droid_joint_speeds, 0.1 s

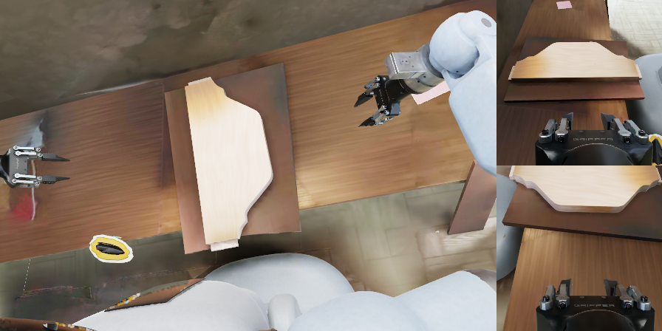R joints -26 23 -8 79 12 3 -79, 442 -356 154, 4 51 -86, 100 1 6, 49. L joints 12 -14 18 -79 -32 -2 87, 422 349 263, 0 -67 -74, -100 -1 0, 44. Camera 108 -228 1021, 29 17 -94, -14 -97 -21

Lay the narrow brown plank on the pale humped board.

[0.69, 0.02, -0.66, -0.59, 0.09, 0.14, -0.38, 0.52, 0.00, 0.00, 0.00, 0.00, 0.00, 0.00, 0.00, 0.58]
